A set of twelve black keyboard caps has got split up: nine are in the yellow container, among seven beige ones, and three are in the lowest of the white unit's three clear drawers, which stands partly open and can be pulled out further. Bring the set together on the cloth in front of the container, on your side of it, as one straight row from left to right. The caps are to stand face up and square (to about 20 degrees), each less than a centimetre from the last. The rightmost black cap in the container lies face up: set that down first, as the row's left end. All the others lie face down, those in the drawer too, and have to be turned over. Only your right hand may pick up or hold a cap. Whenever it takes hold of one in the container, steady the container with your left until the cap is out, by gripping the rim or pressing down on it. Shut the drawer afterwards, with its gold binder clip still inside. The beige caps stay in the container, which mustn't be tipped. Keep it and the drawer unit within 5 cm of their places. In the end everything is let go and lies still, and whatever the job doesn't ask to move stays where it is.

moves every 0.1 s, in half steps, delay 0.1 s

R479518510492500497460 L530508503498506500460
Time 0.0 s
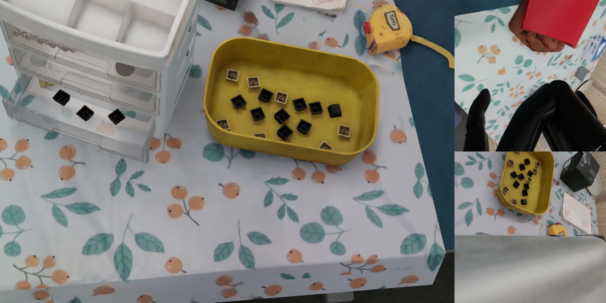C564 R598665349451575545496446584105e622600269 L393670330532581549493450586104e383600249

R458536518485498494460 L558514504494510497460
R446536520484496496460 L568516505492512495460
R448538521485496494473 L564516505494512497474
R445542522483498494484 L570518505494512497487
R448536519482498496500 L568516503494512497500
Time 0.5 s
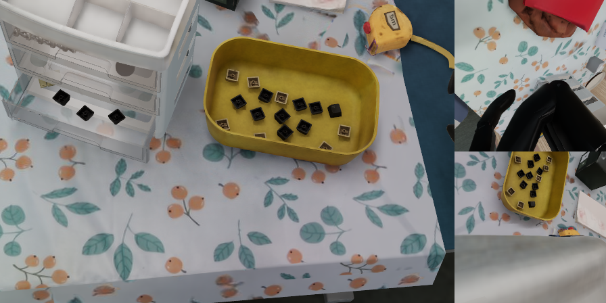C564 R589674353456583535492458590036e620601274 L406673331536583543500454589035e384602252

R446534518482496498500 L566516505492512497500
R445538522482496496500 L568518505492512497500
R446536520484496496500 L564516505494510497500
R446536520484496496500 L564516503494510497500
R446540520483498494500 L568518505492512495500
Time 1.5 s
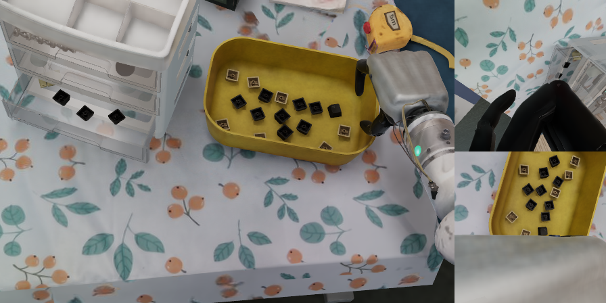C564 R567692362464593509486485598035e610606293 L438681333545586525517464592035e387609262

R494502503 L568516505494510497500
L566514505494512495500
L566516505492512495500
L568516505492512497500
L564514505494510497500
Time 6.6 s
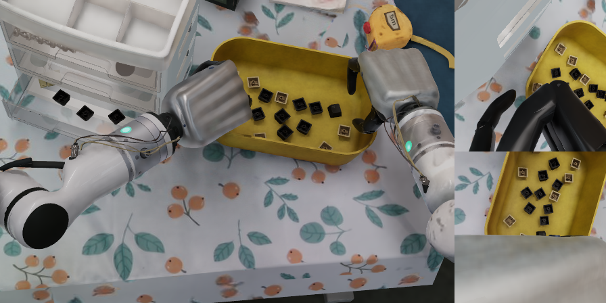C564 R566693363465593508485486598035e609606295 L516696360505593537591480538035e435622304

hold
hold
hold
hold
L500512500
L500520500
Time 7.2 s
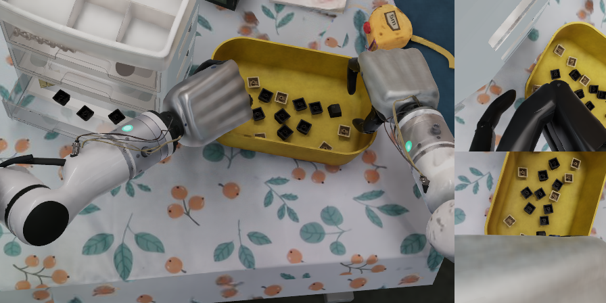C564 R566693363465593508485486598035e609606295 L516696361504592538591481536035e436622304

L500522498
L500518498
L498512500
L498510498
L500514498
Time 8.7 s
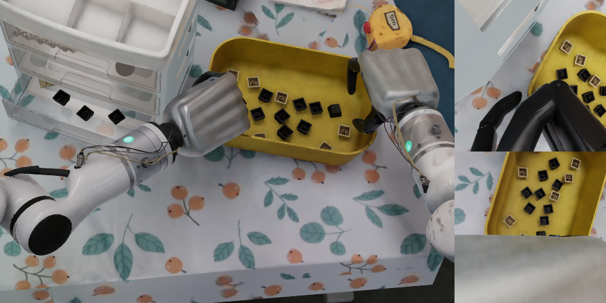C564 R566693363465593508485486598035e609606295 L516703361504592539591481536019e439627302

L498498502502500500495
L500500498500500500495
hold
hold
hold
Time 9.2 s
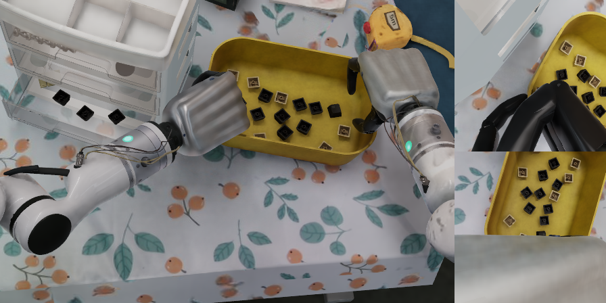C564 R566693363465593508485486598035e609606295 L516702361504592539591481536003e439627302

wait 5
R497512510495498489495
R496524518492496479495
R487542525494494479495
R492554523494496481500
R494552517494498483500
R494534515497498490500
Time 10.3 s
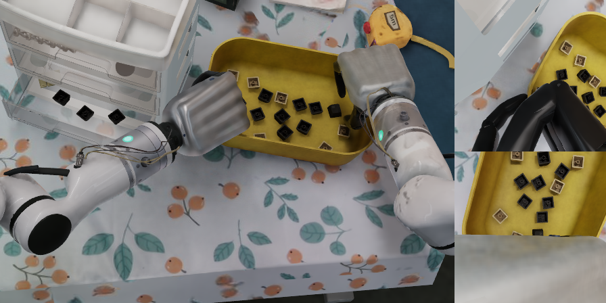C564 R565701367478598502481493598028e602609302 L516703361504592539591481536003e439627302

R495530512497496488500
R499528508495496485500
R495522508495498487500
R499518506497498490500
R497516506497498492500
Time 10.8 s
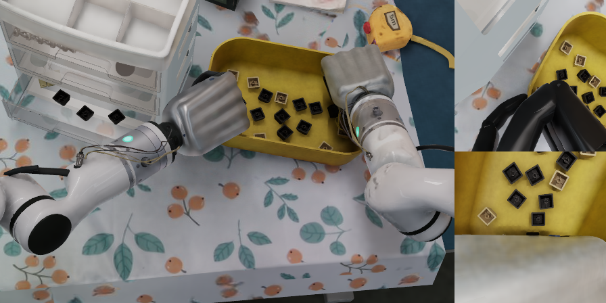C564 R564709370491600498478499598028e595613306 L516703361504592539591481536003e439627302

R500512502497498494500
R498510504497498492500
R502512502497498488500
R498512502497498490500
R500508500499498494495
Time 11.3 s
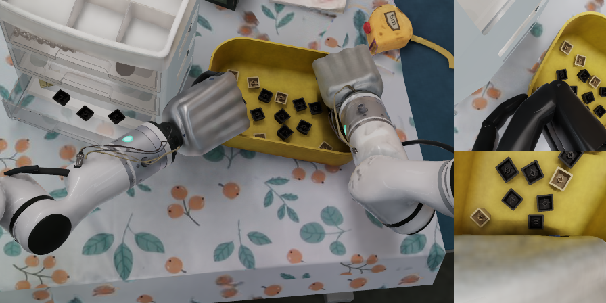C564 R564712371499600495477504597028e591614309 L516703361504592539591481536003e439627302

R502504500498498496495
R502502500500500498495
R500500500500500500495
R500500500500500500495
R502500500500500500495
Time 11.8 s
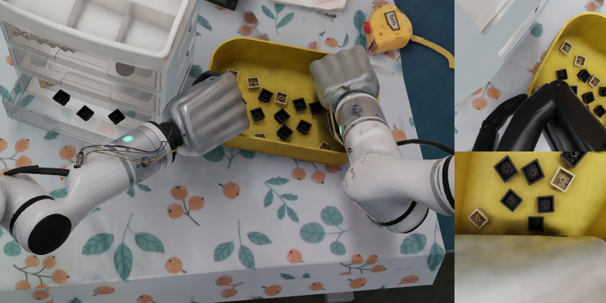C564 R564713371501600495476505597016e589615309 L516703361504592539591481536003e439627302

R502500500500500500495
R500500500500500500495
R500500500500500500495
R500484500502486500495
R500468500506474501507
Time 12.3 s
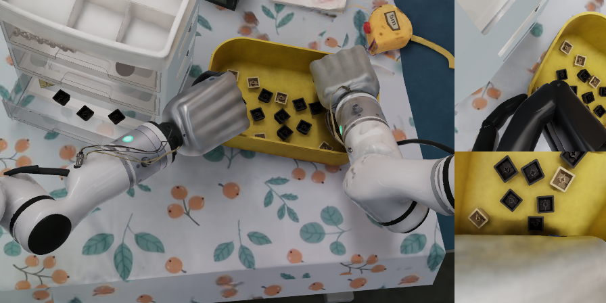C564 R564713371501600495476505597014e589614309 L516703361504592539591481536002e439627302

R507446495514470503500
R505432486519468508500
R494438457517468508500
R485450434514466505500
R472476423506468505500
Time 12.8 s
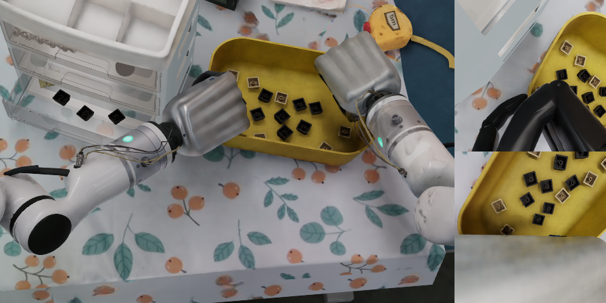C564 R561698366495599509448490585014e602606303 L516703361504592539591481536002e439627302

R477494431502474502500
R473502435498476500500
R468500438498474500500
R460500440500472500500
R462502444500474500500
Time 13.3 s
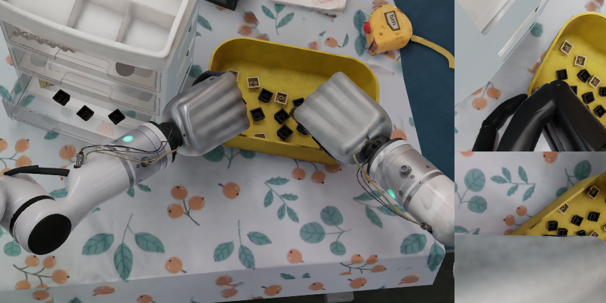C564 R552696349491599508428488568014e607603298 L516703361504592539591481536002e439627302

R455502445500474500500
R451502447500474500500
R447500448500474500500
R445502452498472500500
R443504452498472498500
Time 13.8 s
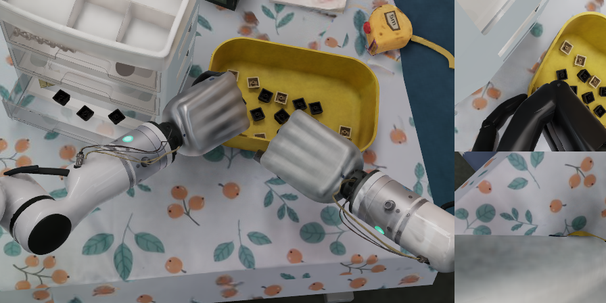C564 R540696336490599506414488549014e606604299 L516703361504592539591481536002e439627302

R444506454500472498500
R445516452496472496500
R446528456497472492500
R452528461497474492500
R470536475497476490500
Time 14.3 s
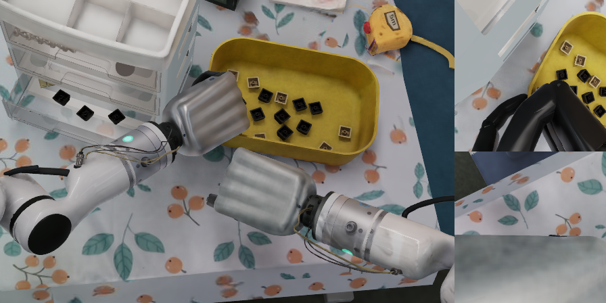C564 R527700324493600502404493527014e601605304 L516703361504592539591481536002e439627302

R485540488497480488500
R492538495499482488500
R492530495499484490500
R498524498499482492500
R500520500501482494500
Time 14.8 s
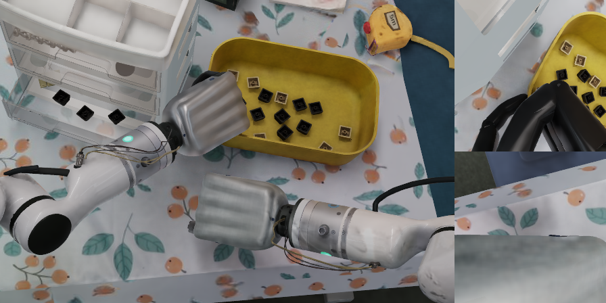C564 R523708321502600499401502511014e594607309 L516703361504592539591481536002e439627302

R502518504503482494500
R500516502500482496500
R500512502502486498500
R500512504502484498500
R498514500500478500500
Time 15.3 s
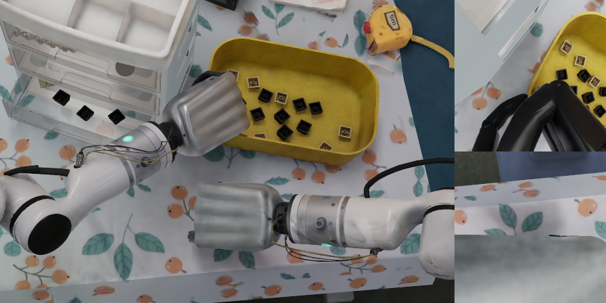C564 R524712321505600500400505496014e588607313 L516703361504592539591481536002e439627302

R499508506502484500524
R502504504502494500524
R498498500502500500512
R496498500500500500505
hold
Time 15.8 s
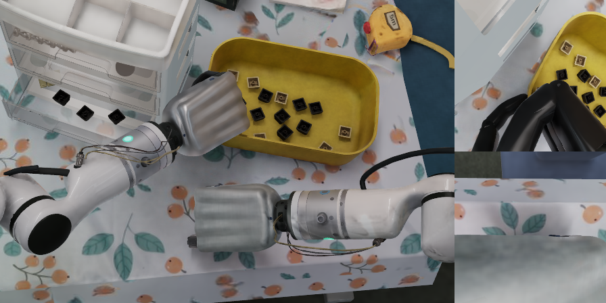C564 R524713322506600501401506488024e585607314 L516703361504592539591481536002e439627302

hold
hold
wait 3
R500480500504512502500
R500462500506524505500
R501450492502528516508
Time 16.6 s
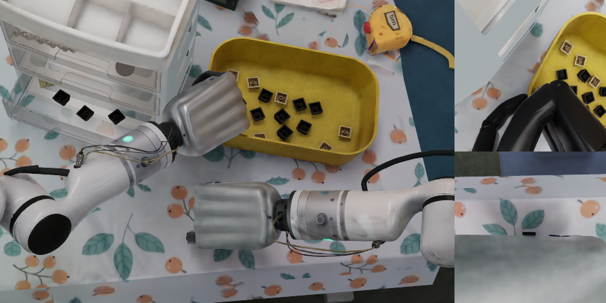C564 R523711322505600503400505493025e588607313 L516703361504592539591481536002e439627302

R499446492501526526508
R508444503505526529506
R513444509507524529500
R532454521508528523500
R549464533510532517500
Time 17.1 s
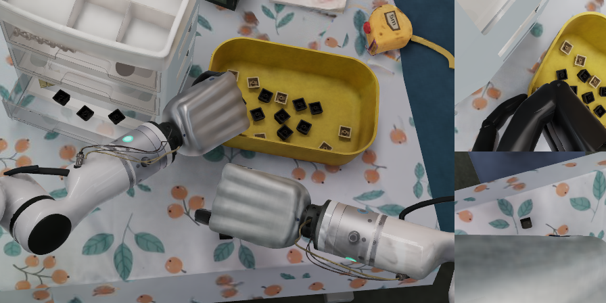C564 R525697323485598509403483515029e600608304 L516703361504592539591481536002e439627302

R538478526507522511500
R539488526506520505500
R551490535506526503500
R551494533506526501500
R549496535506526499500
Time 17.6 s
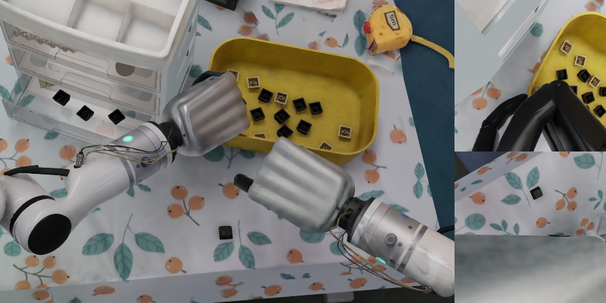C564 R536693331481596520409476534029e607610296 L516703361504592539591481536002e439627302

R554498540506530499500
R549498535504526500500
R546500537504526498500
R550504545504530496500
R542504541502526496500
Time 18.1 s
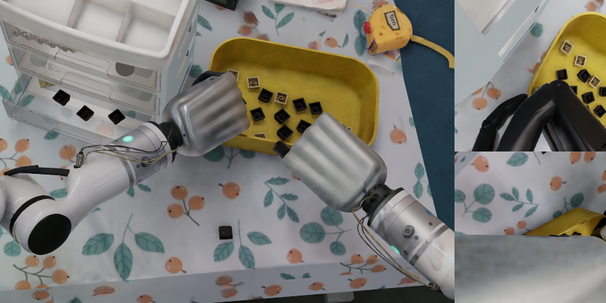C564 R549693341490595528419475554029e610612291 L516703361504592539591481536002e439627302

R531506546502524496500
R532510556503528494500
R525508547502524496500
R511512549498524496500
R502520561497528492500
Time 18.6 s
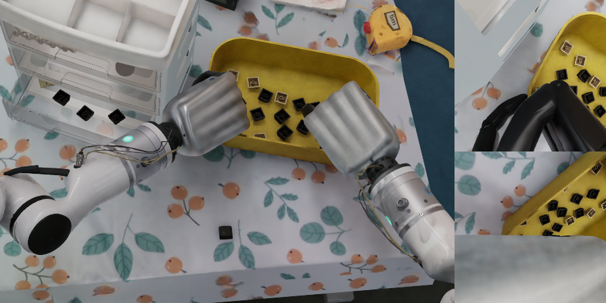C564 R559694353502595532433478571029e609616290 L516703361504592539591481536002e439627302

R491514551498522496500
R486516541496518496500
R492522539493518491500
R484518537494514495500
R487514527496512498500
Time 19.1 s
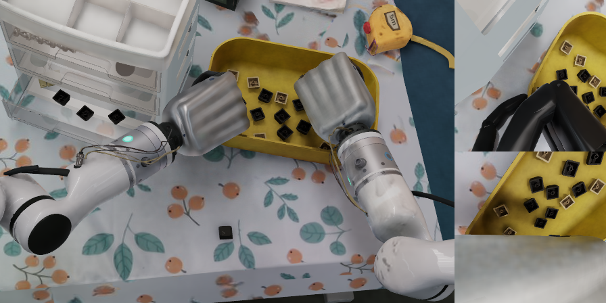C564 R558699365515595526446486583029e602622295 L516703361504592539591481536002e439627302

R494516517494510495500
R495516512494508495500
R495514510494508497500
R495514508494508497500
R495512510496506498500
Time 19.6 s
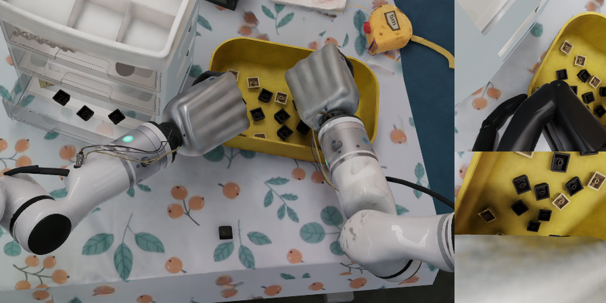C564 R557703369521596521453491588029e596625299 L516703361504592539591481536002e439627302

R495514508496506498500
R497514508494506495500
R497508506
R498502504
hold
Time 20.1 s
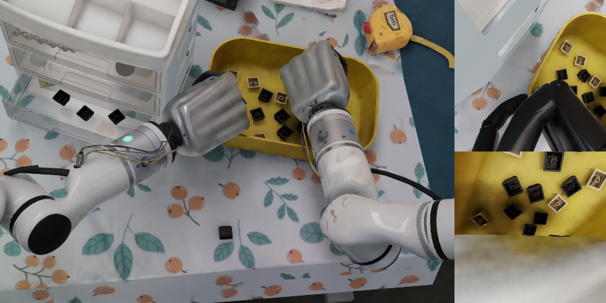C564 R557706371525596516457496590029e592626301 L516703361504592539591481536002e439627302

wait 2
R498512498496508498500
R498520498494514495500
R494518501496514496500
R498514502496512496500
R500510502496508498500
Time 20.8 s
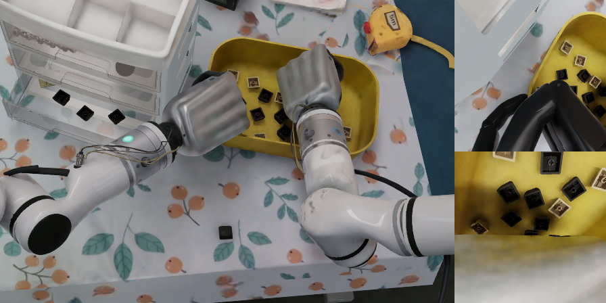C564 R557709371529595511464500593029e587630302 L516703361504592539591481536002e439627302

R500510502500512498500
R502512502504516498500
R498512500502516498500
R500508500502510500495
R500504502502504500495
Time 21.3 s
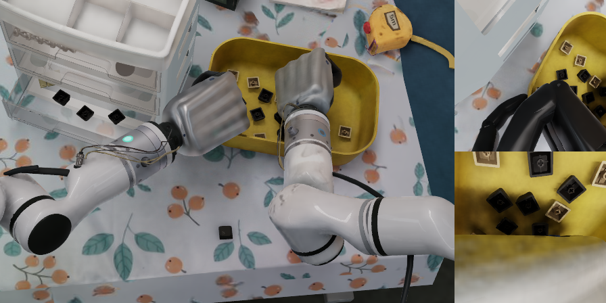C564 R557712371531595508475501597029e581634302 L516703361504592539591481536002e439627302

R502502500500502500495
R502502498500502500495
R502502498500502500495
R502502498500500500495
R502500498500500500495
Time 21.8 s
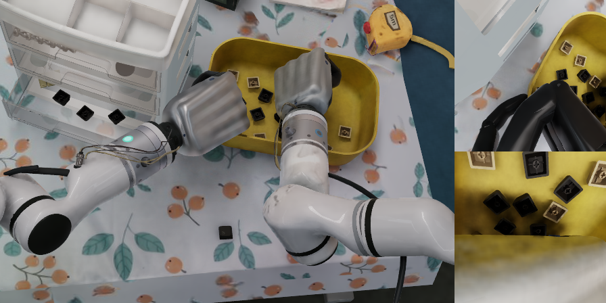C564 R557712371531595508476500597023e579635302 L516703361504592539591481536002e439627302

R500500500500500500495
R500500500500500500495
R500500500500500500495
R500500500500500500495
R500500500500500500495
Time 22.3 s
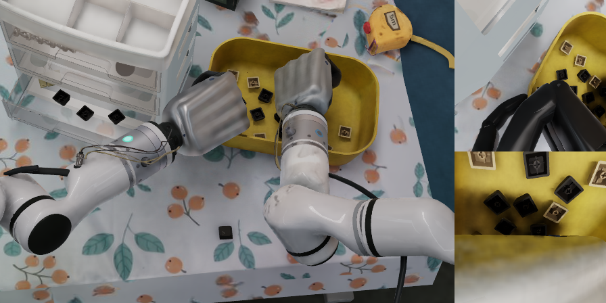C564 R557712371531595508476500597014e580634302 L516703361504592539591481536002e439627302

R500500500500500500495
R507484491497498512495
R514468481494496523507
R532450467497494532500
R535444453500492534500
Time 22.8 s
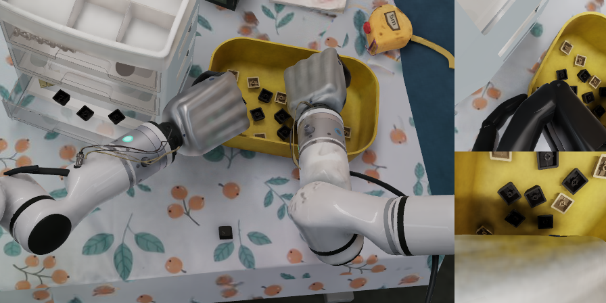C564 R558708368520598506474499597014e589629300 L516703361504592539591481536002e439627302

R542446442500490534500
R541450438498490534500
R537458435497490530500
R531464435497490528500
R522476448498492520500
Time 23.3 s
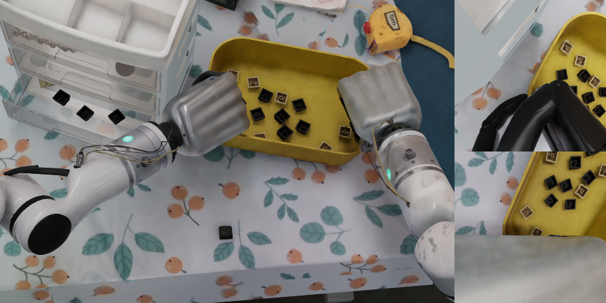C564 R566695355487599507469489594014e613614285 L516703361504592539591481536002e439627302

R514486445494492517500
R499488434494490523500
R504494440494492519500
R500510442488492517500
R491520437486490521500
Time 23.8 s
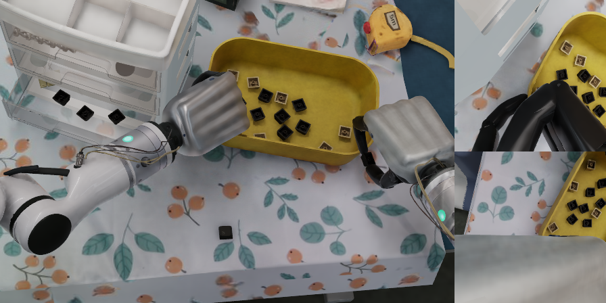C564 R567691341467594502464486592014e620605272 L516703361504592539591481536002e439627302

R495522447486492515500
R504544466483492512500
R500554480478492514500
R505552486483492506500
R503540494487494509500
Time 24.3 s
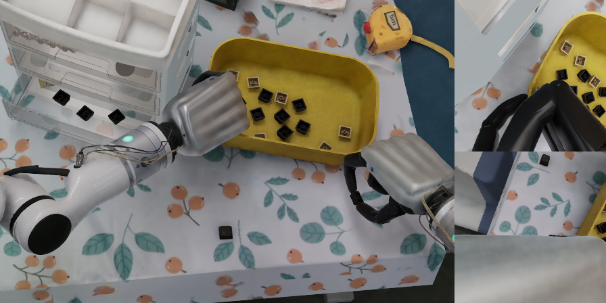C564 R565700331452587485460494591014e620604272 L516703361504592539591481536002e439627302

R502538500485494512500
R506536503487494509500
R506530503491494505500
R502524500491496509500
R502518500491496513500
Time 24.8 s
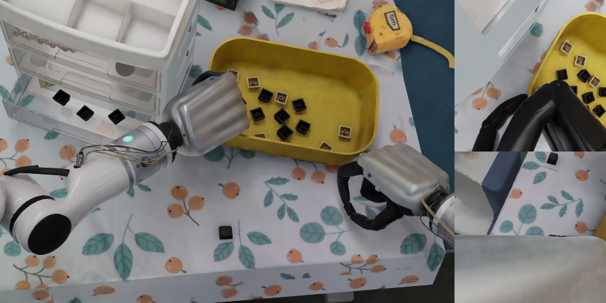C564 R565708330444578473457500590014e617608279 L516703361504592539591481536002e439627302

R504518500493494513500
R506518503495494512500
R504516502494494515500
R502514502492494519500
R504512500497494510523
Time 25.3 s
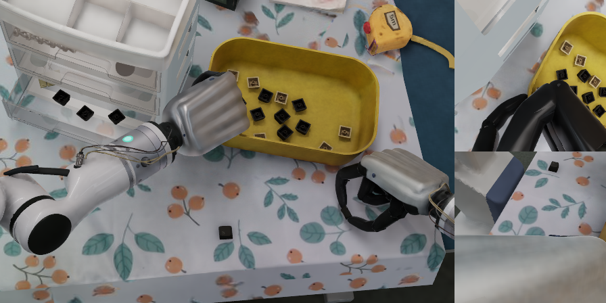C564 R565711330435567466455501589014e614613284 L516703361504592539591481536002e439627302

R504506502502496500523
R498500500500500500512
R498500500500500500505
hold
hold
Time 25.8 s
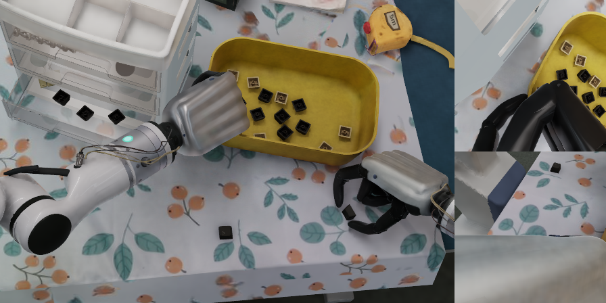C564 R565712330432564463453500588024e612617285 L516703361504592539591481536002e439627302

hold
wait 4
R500500500507500487500
R500500500515500471500
R496496498513504471500
R494496495513504471500
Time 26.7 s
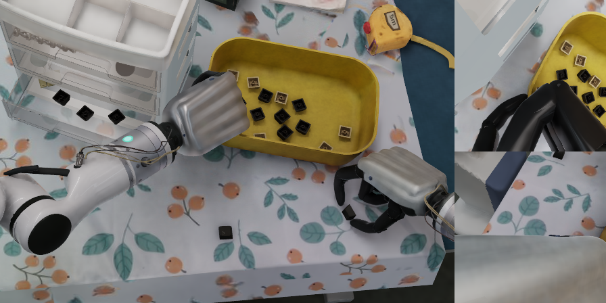C564 R566713331444577469452500587025e614614283 L516703361504592539591481536002e439627302

R492496495513504471500
R490496495513504473500
R490496495513504473500
R490496495515504473500
R486496495515504473500
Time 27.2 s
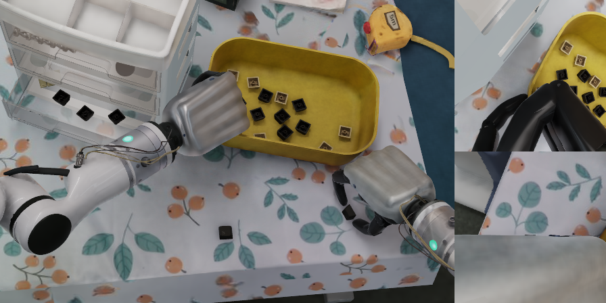C564 R567713331471594483453501588025e618613273 L516703361504592539591481536002e439627302

R488496497515504473500
R488496499515504473500
R490498497515504471500
R490502495515504471500
R492502495517502472500
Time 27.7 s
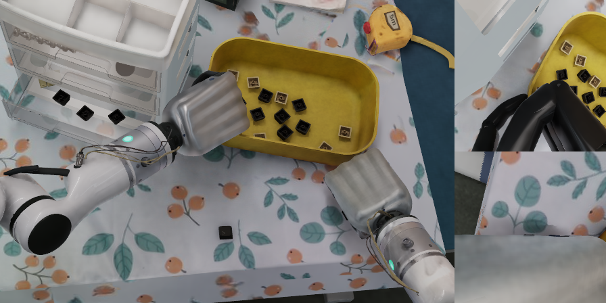C564 R567712331501600498454502589025e615623267 L516703361504592539591481536002e439627302

R494502495517502472500
R499504494515504469500
R498504496515504469500
R496504496517502470500
R498506496517502468500
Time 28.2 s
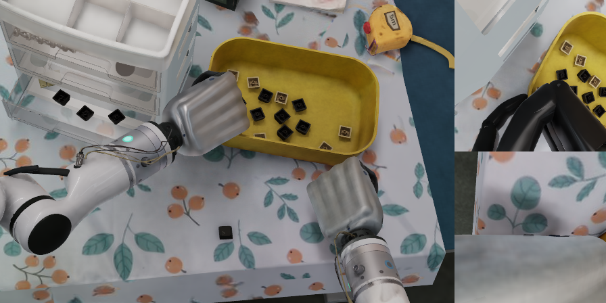C564 R566712331529595514455501589025e606636264 L516703361504592539591481536002e439627302

R499506494515504467500
R498504496515504467500
R498504496517502468500
R500506496515502469500
R502506496515502469500
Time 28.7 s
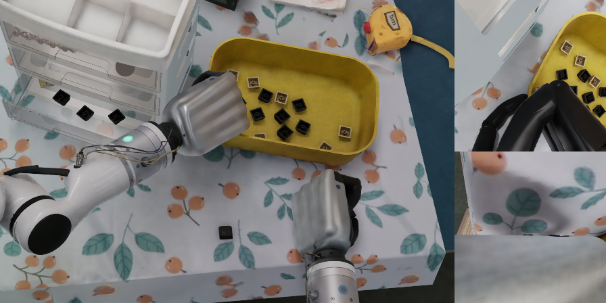C564 R566712331556578527456500590025e593648260 L516703361504592539591481536002e439627302

R500504498510500481495
R500504496503500490495
R502500498500500496495
R500500498500500500495
R500502498500500500495
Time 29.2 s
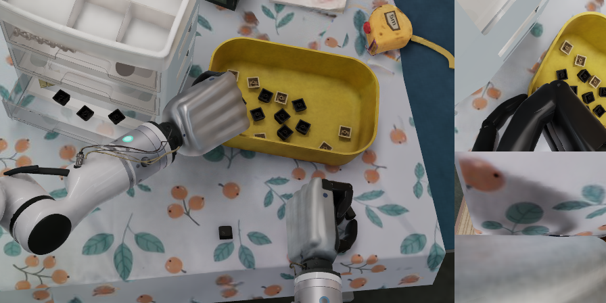C564 R566713331565569531457500590024e586651260 L516703361504592539591481536002e439627302

R500502498500500500495
R502500498500502500495
R500500500500502500495
R500500500500500500495
R500500500500500500495
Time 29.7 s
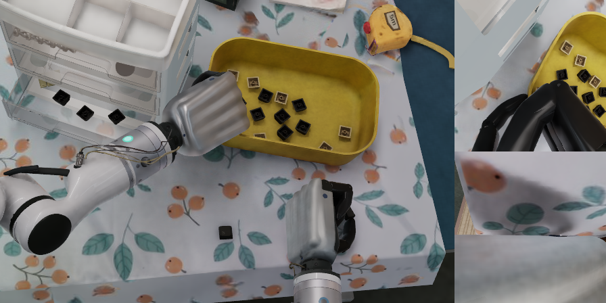C564 R566713331565569531457500590014e585651259 L516703361504592539591481536002e439627302

R500500500500500500495
R500500500500500500495
R500500500500500500507
R496496500497502514500
R492490499493504525500
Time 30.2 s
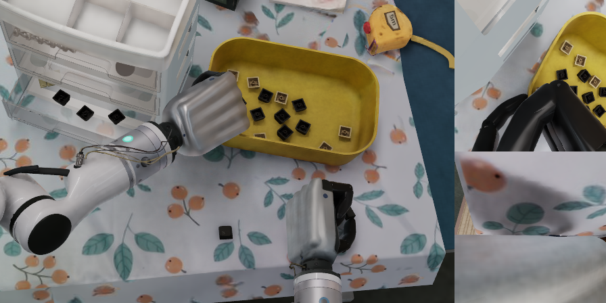C564 R566713331564571531457500590014e586651259 L516703361504592539591481536002e439627302

R486488499491506533500
R478492496488506539500
R466494494488506539500
R458494494490506539500
R451494491490506539500
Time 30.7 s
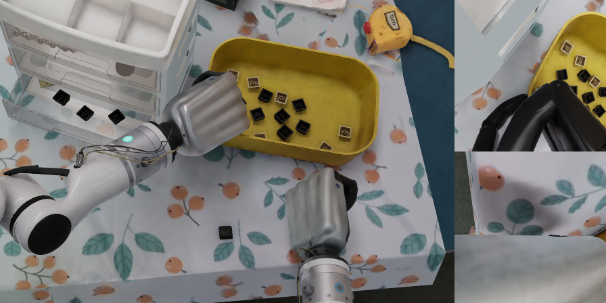C564 R561711329540589520463496593014e593647260 L516703361504592539591481536002e439627302

R453496491490506537500
R451498491490506539500
R451498491488506539500e511492511
R453498491488506539500e511492513
R450496495490504537500
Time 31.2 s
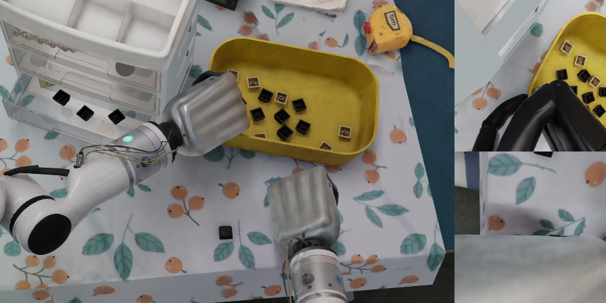C564 R548711327507599509471494595014e595646260 L516703361504592539591481536002e439627302

R450498493490504537500
R450498493490504537500
R472500497494502521500
R478502498494504521500
R474502495493506527500
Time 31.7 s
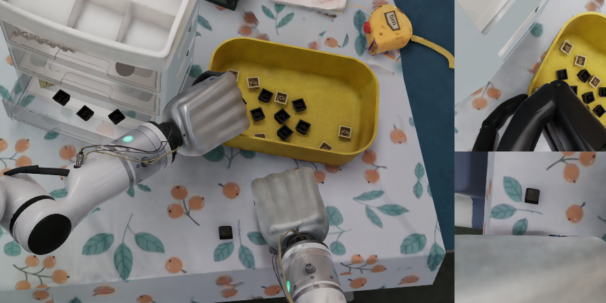C564 R537711325479598501476493597014e597645261 L516703361504592539591481536002e439627302

R480500496494502519500
R484502496494502523500e515488514
R482502498491504529500e519484514
R490504497494502517500
R490502499494502523500
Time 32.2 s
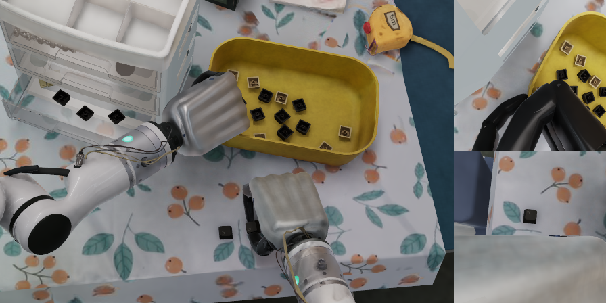C564 R532712324457590496482495598014e600642261 L516703361504592539591481536002e439627302

R488504499491504533500
R500506500494502517500
R502506498494502517500
R494504499491504531500
R504510500491504525500
